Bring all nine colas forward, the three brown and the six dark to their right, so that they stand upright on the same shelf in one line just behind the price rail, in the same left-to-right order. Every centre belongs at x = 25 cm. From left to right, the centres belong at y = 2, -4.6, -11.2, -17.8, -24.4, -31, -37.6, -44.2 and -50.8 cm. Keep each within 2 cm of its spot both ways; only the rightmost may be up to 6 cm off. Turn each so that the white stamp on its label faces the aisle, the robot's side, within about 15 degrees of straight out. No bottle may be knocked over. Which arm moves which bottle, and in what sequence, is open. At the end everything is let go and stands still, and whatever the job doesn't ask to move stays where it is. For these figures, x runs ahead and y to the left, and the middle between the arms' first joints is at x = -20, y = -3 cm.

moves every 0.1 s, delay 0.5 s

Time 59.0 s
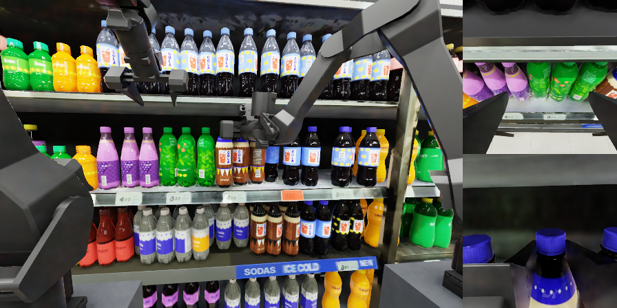C506 R507493408479493597598501521026 L444478371492564576600500510086

R500492500502499500490
R501493497502494500490
R502495494501489500490
R503496489501479499490
R503496485502472499490
R502497485502470499490
R499497487502470499490
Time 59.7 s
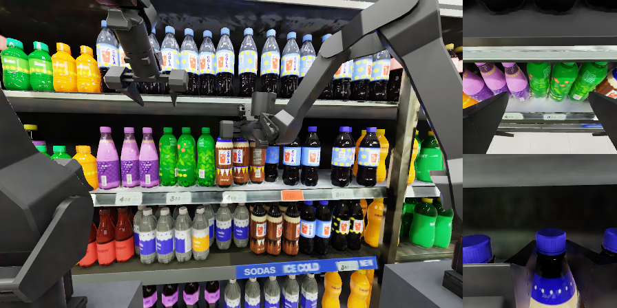C506 R507493409477493597597500523026 L444478371492564576600500510086

R497496491502478500490
R497496493502485500490
R498499497501493500490
R499505499500497499490
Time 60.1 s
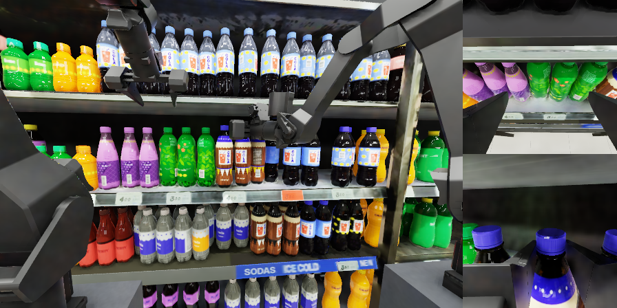C506 R509493405450494586586500550026 L444478371492564576600500510086

R499502500
hold
hold
hold
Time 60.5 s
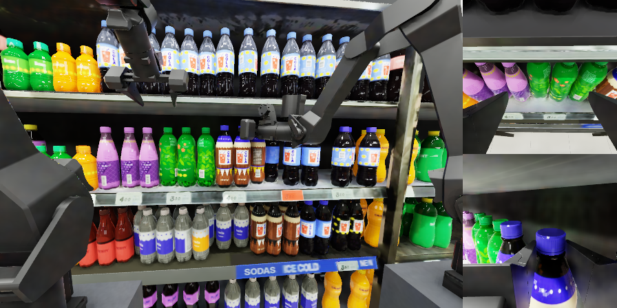C506 R508493401428493569569501572026 L444478371492564576600500510086

R500500500500500500522
R500500500500500500522
R506500496500503500516
R512501492500505500500
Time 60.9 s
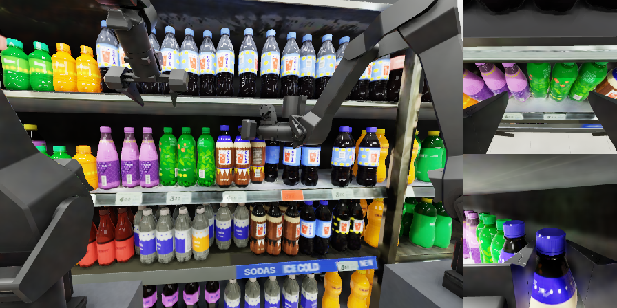C506 R507493401427493568568501573026 L444478371492564576600500510086

R521501489499510500500
R527501490499513501500
R535500500500521501500
R541500510500528501500
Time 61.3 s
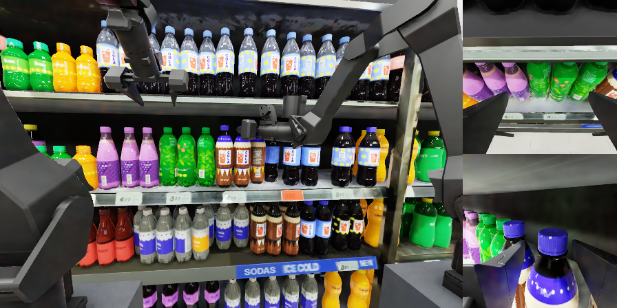C506 R508493401427493568568501573048 L444478371492564576600500510086

R545500519499533501500
R545501522499535502500
R537499521500530502500
R530500519499525501500
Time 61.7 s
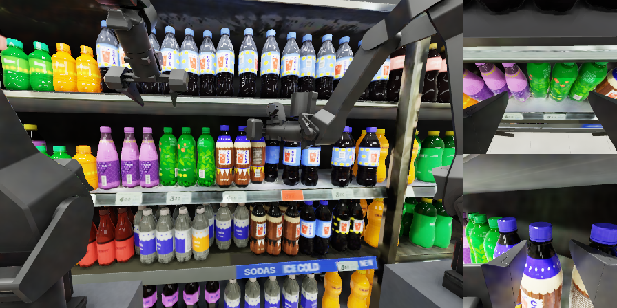C506 R516493397438493578579501562045 L444478371492564576600500510086

R519500514499517500500
R512500510500512500500
R506500505500506500500
R502500501
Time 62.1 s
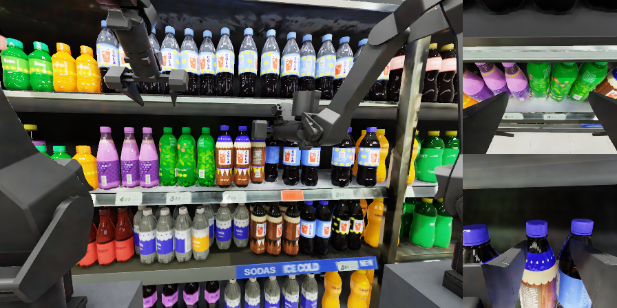C506 R534493404478493597598501522045 L444478371492564576600500510086

hold
hold
hold
hold
